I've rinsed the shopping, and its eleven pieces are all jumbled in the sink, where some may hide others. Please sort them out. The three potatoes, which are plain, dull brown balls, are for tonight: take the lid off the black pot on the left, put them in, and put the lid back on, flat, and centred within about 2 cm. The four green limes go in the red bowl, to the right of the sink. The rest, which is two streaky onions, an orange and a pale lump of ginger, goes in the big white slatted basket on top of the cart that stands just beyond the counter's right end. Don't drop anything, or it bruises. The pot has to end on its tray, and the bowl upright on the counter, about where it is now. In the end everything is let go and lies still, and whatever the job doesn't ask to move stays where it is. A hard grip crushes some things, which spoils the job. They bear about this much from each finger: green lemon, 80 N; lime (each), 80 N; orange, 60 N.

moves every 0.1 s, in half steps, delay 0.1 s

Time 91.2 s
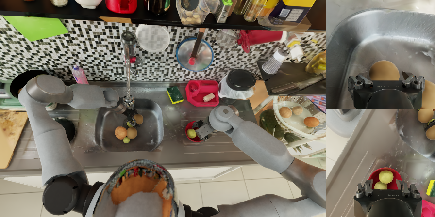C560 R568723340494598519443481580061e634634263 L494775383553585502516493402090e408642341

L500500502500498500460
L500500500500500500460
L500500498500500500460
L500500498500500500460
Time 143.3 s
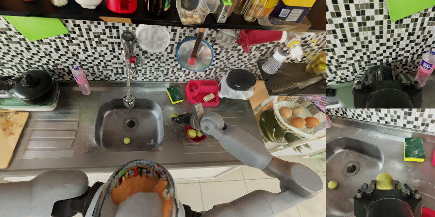C560 R542730369462579549587513547038e635656269 L350687393509552585599501489040e373613248

R599482477492532498490
R589488479494530498490e513478443
R583494482496528498490e509478449
R571516482494524496490
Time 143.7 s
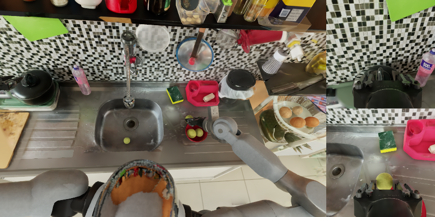C560 R562726365474582552596514525038e639653256 L350687393509552585599501489040e373613248

R561530485494520498490
R531544488496510500490
R514554491
R502554492
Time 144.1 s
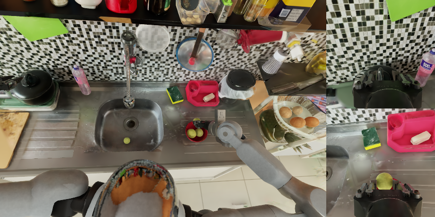C560 R571731364481583553598514514038e640653251 L350687393509552585599501489040e373613248

R500546494
R500536494e499488512
R502530494e497484510
R504516496
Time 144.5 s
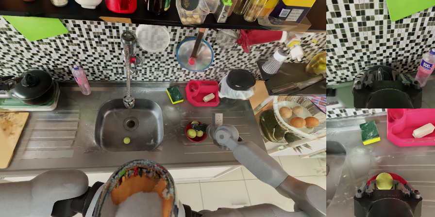C560 R571738363481583553598514513038e640653253 L350687393509552585599501489040e373613248

R504508498
R502504498
R502506496
R502506496
R502506496
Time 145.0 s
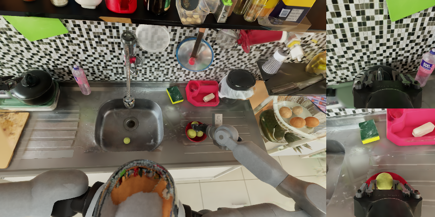C560 R571739363481583552598514513038e639652253 L350687393509552585599501489040e373613248

hold
hold
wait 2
R500500500500500500514
R500500500500500500514
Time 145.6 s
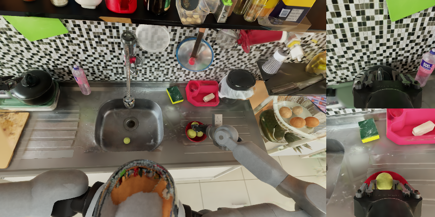C560 R572740363481583552598514513039e639652253 L350687393509552585599501489040e373613248

R500500500500500500511
hold
hold
hold
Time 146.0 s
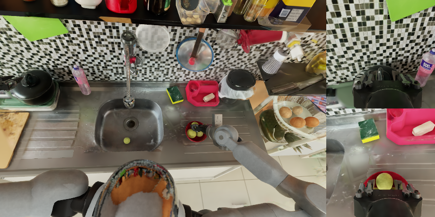C560 R572740363481583552598514513050e639652253 L350687393509552585599501489040e373613248

hold
R500490498
R502480496
R508462494
R510448493
R488434499504498500500
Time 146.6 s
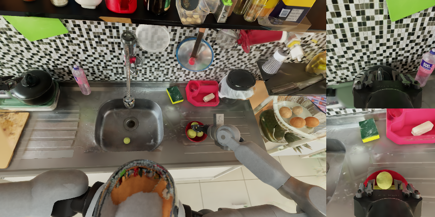C560 R572736361481584551598514513050e639651252 L350687393509552585599501489040e373613248

R464432502504494500500e496468506
R422452500502484500500e490462541
R396480497500478498500
R375508488498474500500
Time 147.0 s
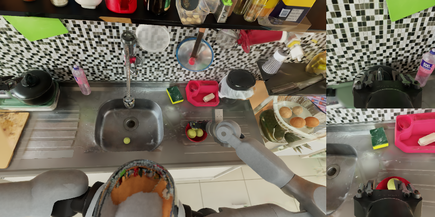C560 R562726361478583551597514520050e638646255 L350687393509552585599501489040e373613248

R367520485498474500500
R363534479496472500500
R363538477496470500500
R366546473498472500500
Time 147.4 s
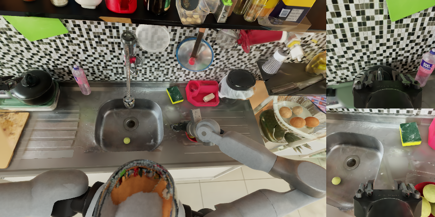C560 R536731357469585544592515537050e632644273 L350687393509552585599501489040e373613248

R368550473498472502500
R370556467496472502500
R374556468498474502500
R376554466498474502500
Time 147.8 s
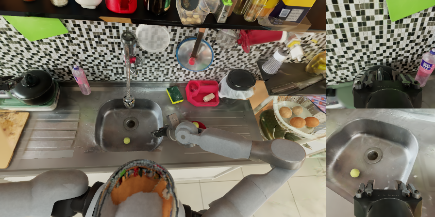C560 R511743351461585535583516554050e621647293 L350687393509552585599501489040e373613248

R380554464498476502500
R398546469498480502500
R414540472498484500500
R441528485500488500500
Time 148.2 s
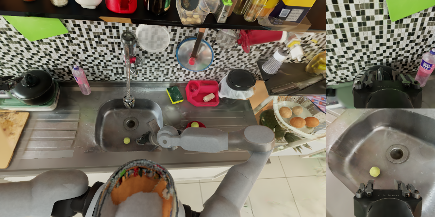C560 R489753344456585527573517566050e607654308 L350687393509552585599501489040e373613248

R457518488500492502500
R482508495
R492504496
hold
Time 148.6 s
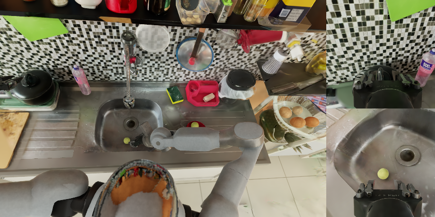C560 R482756342454585525570517569050e601658312 L350687393509552585599501489040e373613248

hold
R492510502502496498508
R486520505502494498508
R480540507502492498506
R477554511504492496500
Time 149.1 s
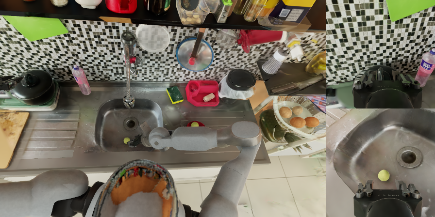C560 R480759343453585526568516572057e599659314 L350687393509552585599501489040e373613248

R475558511
R473554513
R479546513
R483540511e484546503
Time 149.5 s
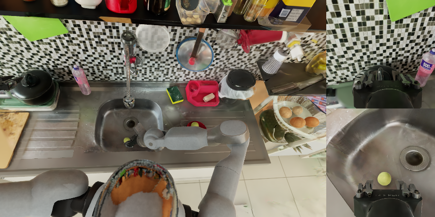C560 R475769345454585526566513574058e592666317 L350687393509552585599501489040e373613248

R486530507e492542498
R484518505
R486502509
R492496506
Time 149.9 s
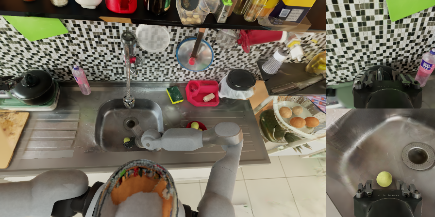C560 R473776346455586525566513574058e590672317 L350687393509552585599501489040e373613248

R494494504
R494494502
R494494502
R496494500
R498496500
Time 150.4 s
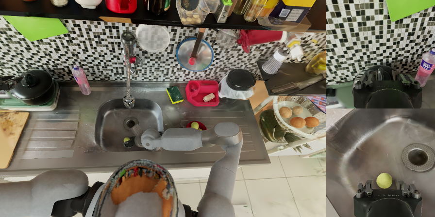C560 R472775347454585525566513574058e589672318 L350687393509552585599501489040e373613248

hold
R500500500500500500460
R500500500500500500460
R500500500500500500460
